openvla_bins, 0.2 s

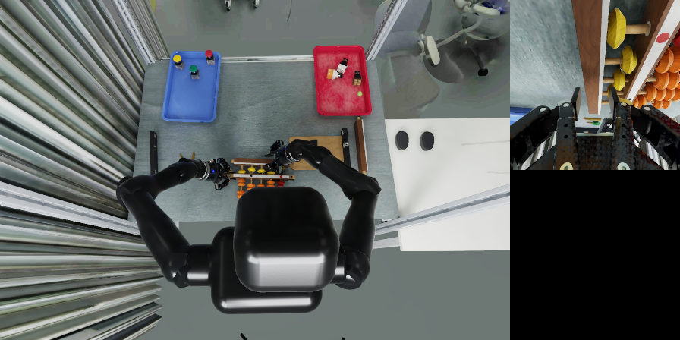R 53 -39 1238, -54 16 83, -5 97 -22, 38. L -97 26 1277, 64 14 76, 6 -99 13, 22. Camera 1247, -2 -30 -96

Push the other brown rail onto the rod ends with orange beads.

141 121 116 129 130 142 112 128 128 127 126 127 127 0
